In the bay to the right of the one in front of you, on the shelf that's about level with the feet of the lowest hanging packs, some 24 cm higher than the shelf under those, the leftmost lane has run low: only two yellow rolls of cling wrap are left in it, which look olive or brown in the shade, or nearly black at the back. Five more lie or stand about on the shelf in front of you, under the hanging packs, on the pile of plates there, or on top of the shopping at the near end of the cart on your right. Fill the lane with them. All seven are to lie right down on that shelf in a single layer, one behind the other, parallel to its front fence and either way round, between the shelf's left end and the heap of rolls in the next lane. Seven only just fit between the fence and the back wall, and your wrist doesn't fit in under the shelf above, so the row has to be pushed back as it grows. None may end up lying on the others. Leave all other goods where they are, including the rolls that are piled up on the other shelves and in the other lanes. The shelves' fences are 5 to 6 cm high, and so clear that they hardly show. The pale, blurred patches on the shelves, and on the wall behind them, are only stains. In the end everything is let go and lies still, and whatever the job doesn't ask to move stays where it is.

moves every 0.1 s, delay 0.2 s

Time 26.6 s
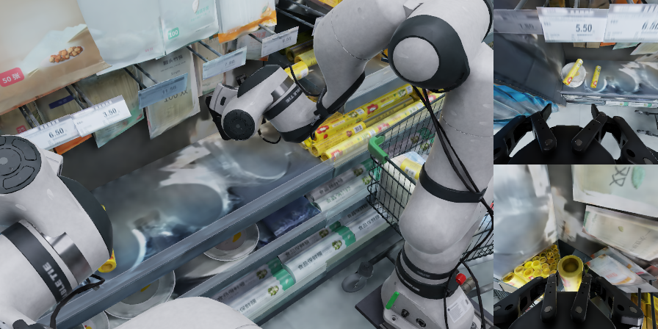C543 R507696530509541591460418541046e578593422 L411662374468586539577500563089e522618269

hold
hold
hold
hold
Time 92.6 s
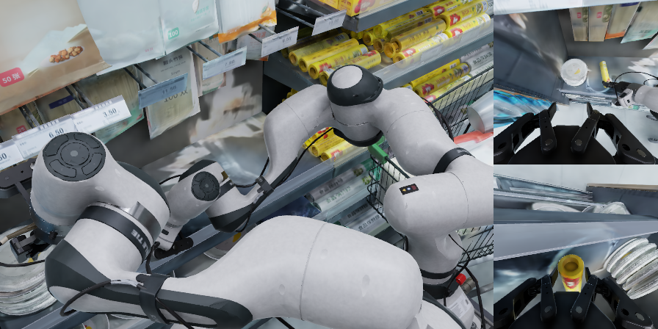C543 R421759451436575516437460434062e566671481 L416674382460586531573509568072e547628304

R501503500500500500460
R500503500500500499460
R500503500500500499460
R500502500500500499460
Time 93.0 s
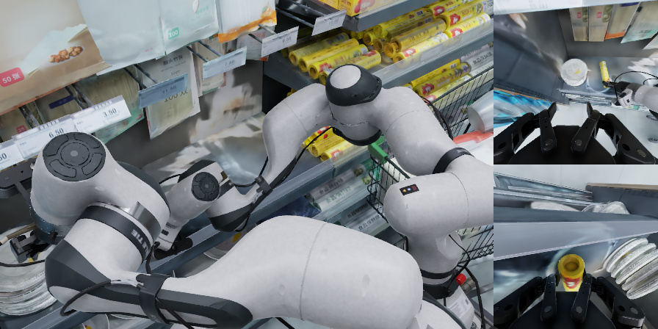C543 R421759451435575515437459434048e565671481 L416674382460586531573509568072e547628304

R500502500
R500502500
R500502500
R500502500
R504487502499501501490
R507472503497502502490
R520460510496504500490
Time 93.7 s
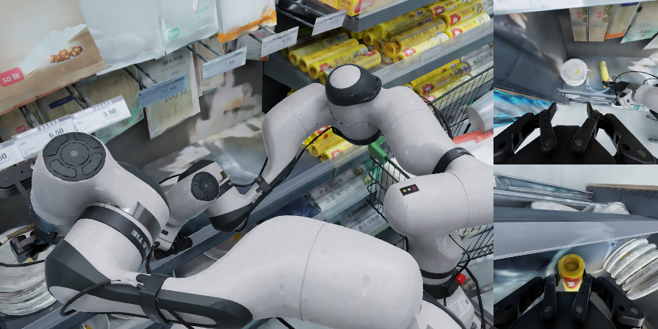C543 R421759451436575515437459434048e567668481 L416674382460586531573509568072e547628304

R531460515497506497490
R534470515498507496490
R530474511498507497490
R527479511499508497490
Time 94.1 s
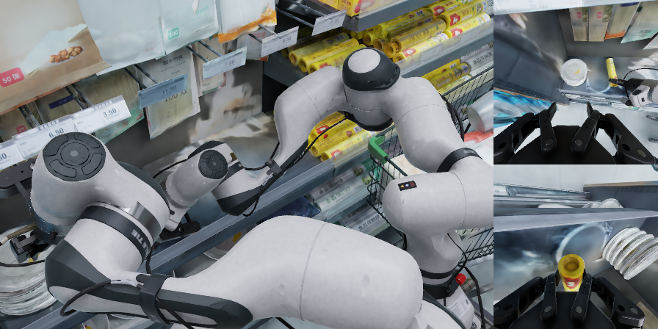C543 R431744456439577517431458442048e575660483 L416674382460586531573509568072e547628304

R528479512499508497490
R529478512500509497490
R530479512500509498490
R530480513501510498490
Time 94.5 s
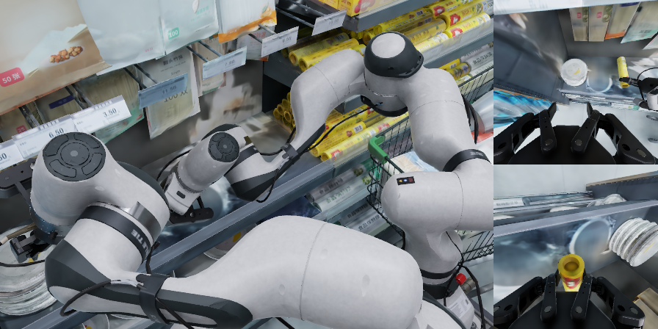C543 R443736462446581523421461453048e586649484 L416674382460586531573509568072e547628304

R530481512500510498490
R530480513501511499490
R530480513501511499490
R531481513502512499490
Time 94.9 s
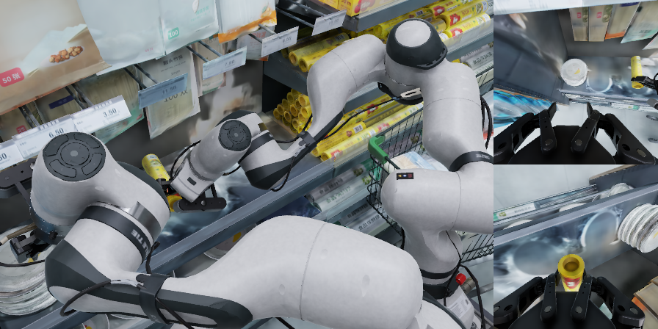C543 R454730467451582531414463464048e594642482 L416674382460586531573509568072e547628304

R529482514502512499490
R528482515502513500490
R529483515502513500490
R530482516503514500490
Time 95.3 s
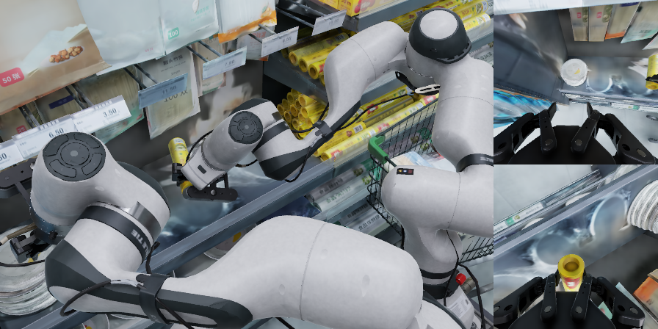C543 R465724474459582541409464480048e602635479 L416674382460586531573509568071e547628304

R530482515503514500490
R529483515503515501490
R529484516503515501490
R530484516503515501490
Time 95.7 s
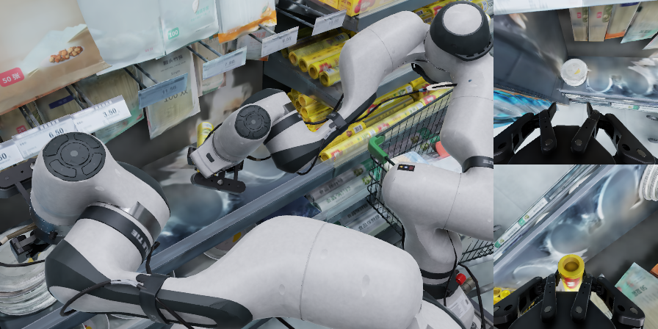C543 R477717481469580551407464499048e609629475 L416674382460586531573509568071e547628304

R529483515503516501490
R529484515504516501490
R529485515505516501490
R529485515505517502490
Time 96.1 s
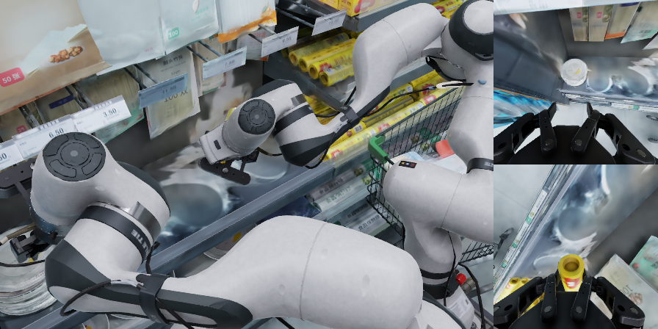C543 R490711488481577560409463519048e615624471 L416674382460586531573509568071e547628304

R530485516504517502490e508483484
R530485515504517502490e507483483
R530485515505517502490
R530485514505517502490
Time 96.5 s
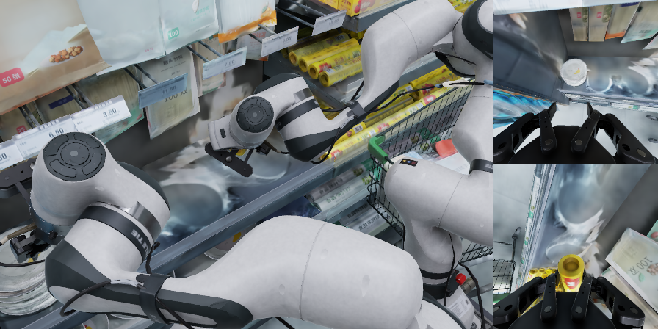C543 R502706496495573568418458539048e618619466 L416674382460586531573509568071e547628304

R528487514505517502490
R517490509503510502490
R513492507503508501490
R515492507503510502490
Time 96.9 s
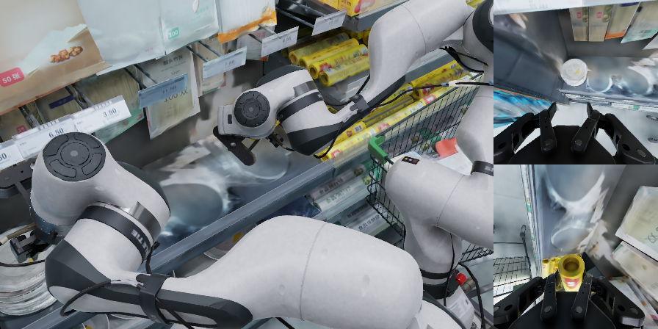C543 R513701501509569572430454554048e619616462 L416674382460586531573509568071e547628304

R517491509503510501490
R511492505502506501490
R510495504502506501490e500492492
R509495504502505501490e499492492
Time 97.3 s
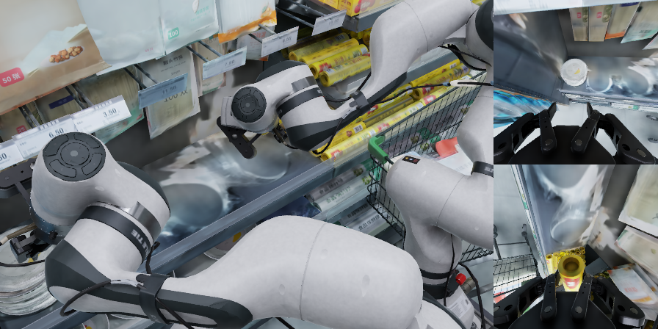C543 R518699504516567572438450561048e620614460 L416674382460586531573509568071e547628304

R507495503502504500490
R506495503502504500490
R507496503502504500490
R506496503501504501490
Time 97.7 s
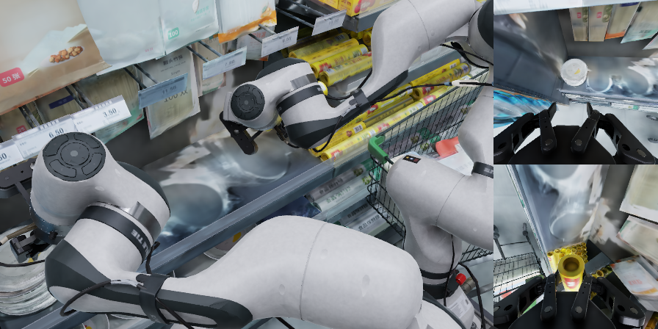C543 R521697506521566572443449564048e620612459 L416674382460586531573509568071e547628304

R505497502501503501490
R503497502
R501498500
R500498500
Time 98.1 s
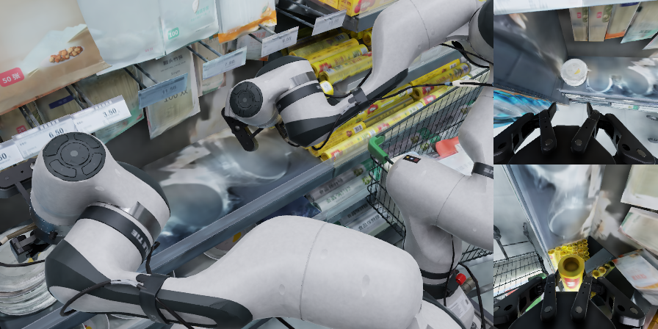C543 R523697507523566572446447566048e619611458 L416674382460586531573509568071e547628304

R500498500
R500498500
R500498500
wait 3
R511500508
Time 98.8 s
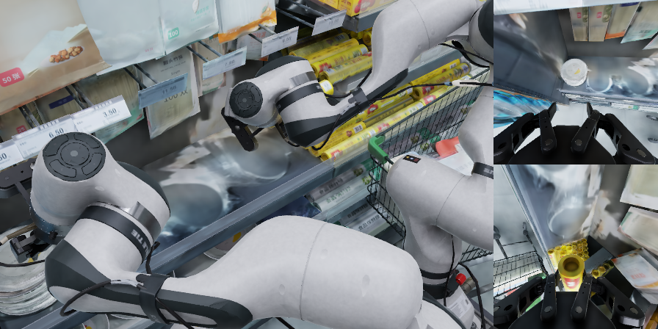C543 R524696507524565572446447565048e622612457 L416674382460586531573509568071e547628304

R520500517500501500490
R527500522
R525501522500500501490
R525502519500500502490
R525504519
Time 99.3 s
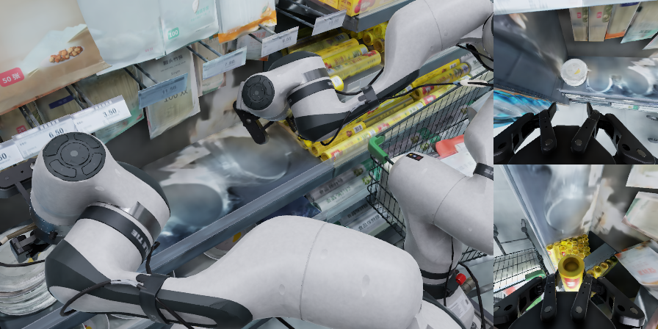C543 R533696515525565572447447566048e629614456 L416674382460586531573509568071e547628304

R526503520498499502490e529508487
R526502520e527507485
R525501519499499502490
R525501518499500502490
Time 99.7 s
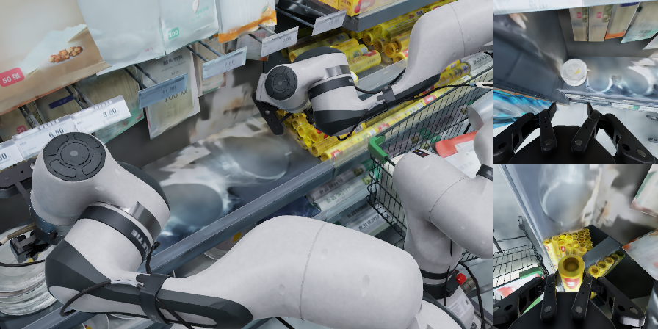C543 R544697523524566571448447567048e640618452 L416674382460586531573509568071e547628304

R524503518498499502490
R524505519498499502490
R518504515498499502490
R515503512
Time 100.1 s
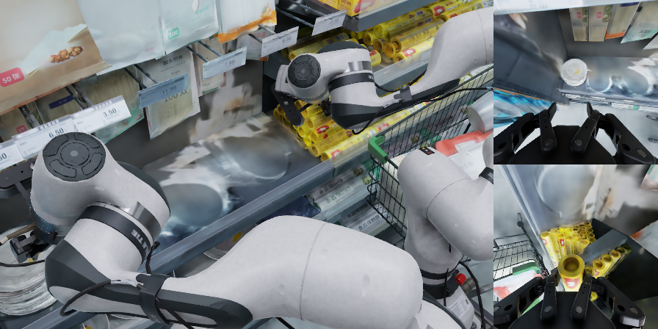C543 R555698531522568570450447568048e649621446 L416674382460586531573509568071e547628304

R505501506500499501516e503500495
R500501503500499501516e499498498
R497502500500500500516
R498503500500500500510
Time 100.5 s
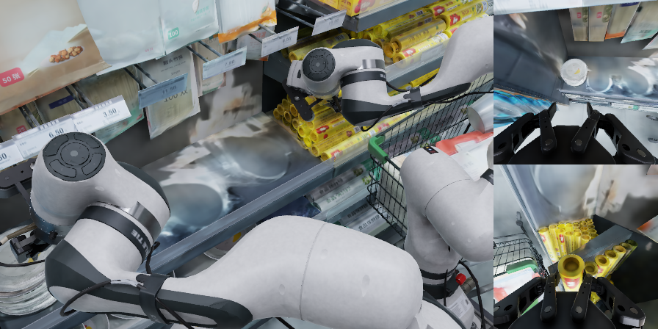C543 R559699534521569569450446568054e653623444 L416674382460586531573509568071e547628304

R491503494
R485502489
R479501484500500501500
R479501484
